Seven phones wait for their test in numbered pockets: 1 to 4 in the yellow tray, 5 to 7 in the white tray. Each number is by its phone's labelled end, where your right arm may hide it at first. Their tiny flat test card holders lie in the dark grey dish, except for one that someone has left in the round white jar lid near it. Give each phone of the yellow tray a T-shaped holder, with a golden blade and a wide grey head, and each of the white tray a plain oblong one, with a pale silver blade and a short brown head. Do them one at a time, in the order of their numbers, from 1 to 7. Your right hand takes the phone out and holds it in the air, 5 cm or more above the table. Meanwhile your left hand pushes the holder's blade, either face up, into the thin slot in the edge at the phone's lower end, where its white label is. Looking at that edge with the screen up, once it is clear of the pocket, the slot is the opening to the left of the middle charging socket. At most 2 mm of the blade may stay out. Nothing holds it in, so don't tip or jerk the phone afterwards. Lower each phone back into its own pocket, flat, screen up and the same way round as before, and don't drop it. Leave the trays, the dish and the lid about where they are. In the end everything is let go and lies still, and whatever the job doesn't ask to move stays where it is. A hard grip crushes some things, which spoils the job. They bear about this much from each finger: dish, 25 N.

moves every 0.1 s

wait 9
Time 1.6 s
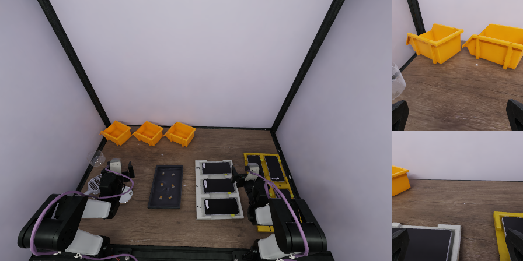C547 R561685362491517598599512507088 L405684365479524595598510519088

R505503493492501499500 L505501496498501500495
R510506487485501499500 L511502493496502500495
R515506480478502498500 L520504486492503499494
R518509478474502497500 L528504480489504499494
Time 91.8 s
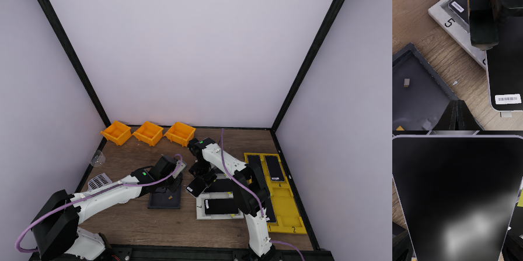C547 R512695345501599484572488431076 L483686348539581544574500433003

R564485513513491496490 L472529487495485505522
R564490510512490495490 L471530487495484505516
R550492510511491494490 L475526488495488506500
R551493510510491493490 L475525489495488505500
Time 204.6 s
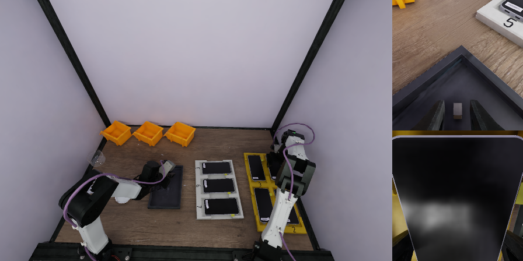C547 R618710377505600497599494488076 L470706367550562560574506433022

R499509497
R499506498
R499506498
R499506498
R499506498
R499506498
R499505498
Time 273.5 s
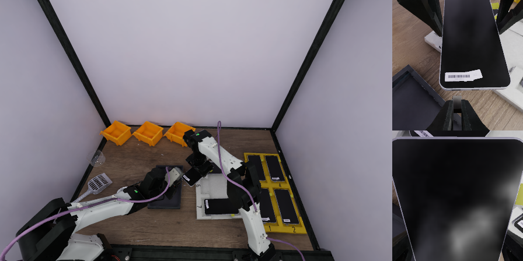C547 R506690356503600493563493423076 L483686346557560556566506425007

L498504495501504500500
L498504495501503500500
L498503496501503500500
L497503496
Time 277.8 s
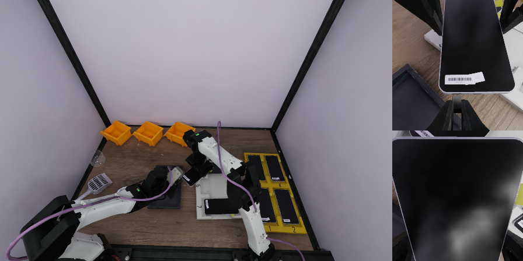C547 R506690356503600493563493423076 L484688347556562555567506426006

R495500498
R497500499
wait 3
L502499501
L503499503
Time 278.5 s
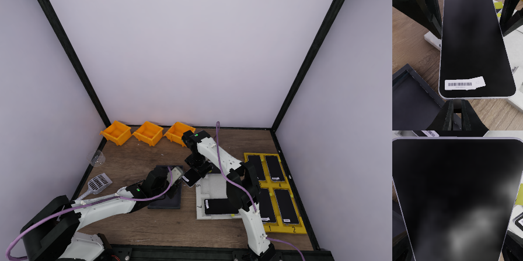C547 R505690355503600493564493424076 L484688347555562555567506426006

L504499504
L504499504
L503498503
L503498503
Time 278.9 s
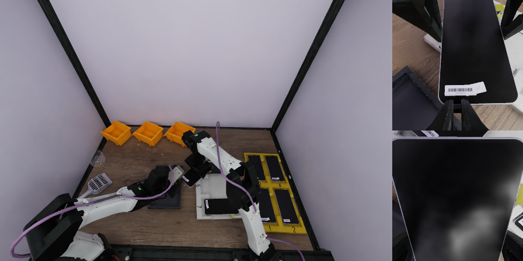C547 R505691355503600493564492423076 L485688348555563555567506426006

L502498503
L503498503
L502498502
R498499500 L502497501
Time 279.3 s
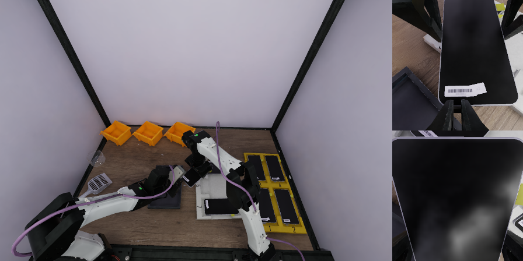C547 R505691355504600494564492423076 L486688348555563555567506426006

R498499500 L501497501
R498499500 L501497501
R498499500 L501497501
R498499500 L501497501
L501497501
L501498501
L501498501
L501498501
L501498501
L501498501
L501498501
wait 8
L501499500501500499514
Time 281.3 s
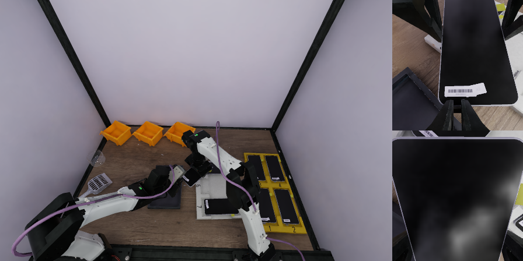C547 R505690356504600494564493423076 L485688348555562555567506426008

L501499500501500499513
L501499500501500499510
L498504498
R504500502 L496510495497501503500
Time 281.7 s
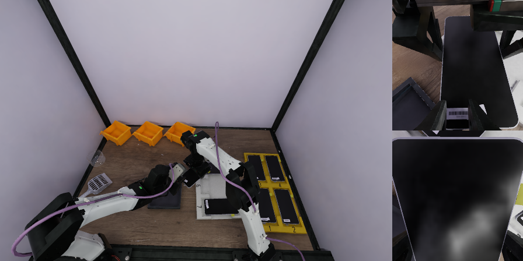C547 R503690354502600492565493424076 L487684350557558558568507427019

R506500504 L495511494497501503500
R506500504 L494511493496500503500
R505500503 L492511492497500503500
R504500502 L490510490497500503500
R504500503 L488510488497500503500
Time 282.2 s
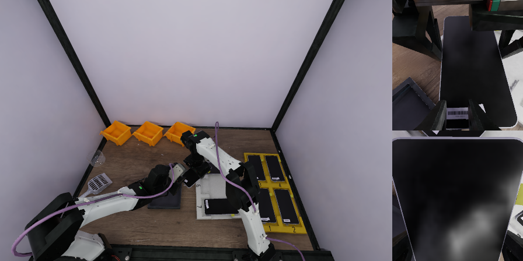C547 R504690354502600493565493424076 L487684350557558557567507426019

R504500502 L486510486497500503500
R503500502 L487510487497500503500
R502500501 L487511488497500503500
L487512488496500504500
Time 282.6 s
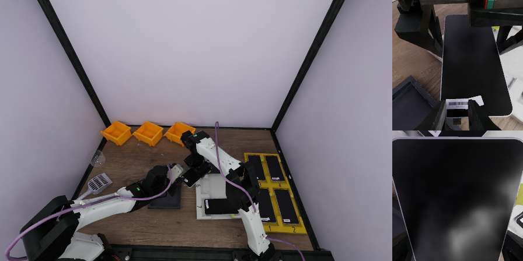C547 R504690355503600493564493424076 L486684348558558558567507426019

L488513489496500504500
L490512489496500504500
L491512490497500503500
L491513491497500503500
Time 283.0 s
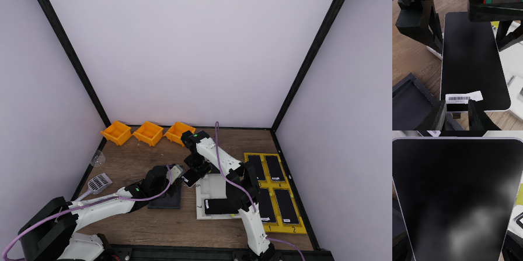C547 R504690355503600494564493424076 L485684348557558557567506426019

L490513492497500503500
L491511492497500503500
L494508493498500503500
L496505495
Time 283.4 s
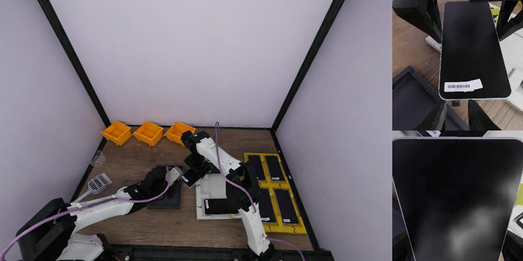C547 R504690355503600493564493424076 L483686346556560556567506426019

L497504498
L498504500
L499503500
hold
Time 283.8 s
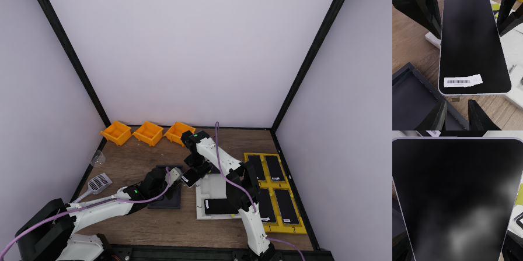C547 R504690355503600493564493424076 L483687345556562556567506426019

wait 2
L499500500
L498501499
L496501497
L495500495
L496500497500500499481
L498500499500500499481
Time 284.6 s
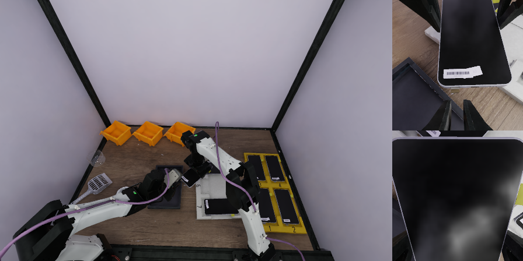C547 R504690355503600493564493424076 L482688344555562555567506426010

L500503501500500499490
L502506501
L503507503
L505507505
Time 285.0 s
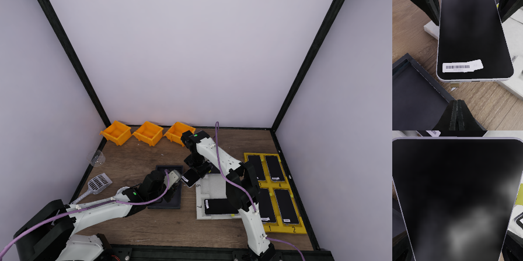C547 R504690355503600493564493424076 L481690344555564555567506426000

L506504506
L506501505502500497500
L506498505502500497500
L505497504502500497500
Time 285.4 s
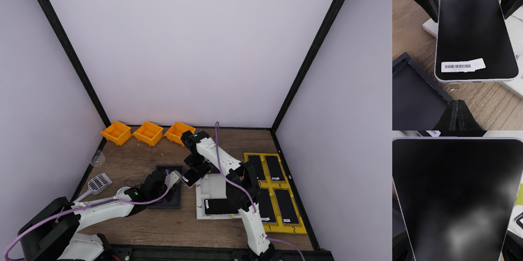C547 R504690355503600493564493424076 L482691344555564555567506426000

L504497504
L504497504
L504498504
L504498503
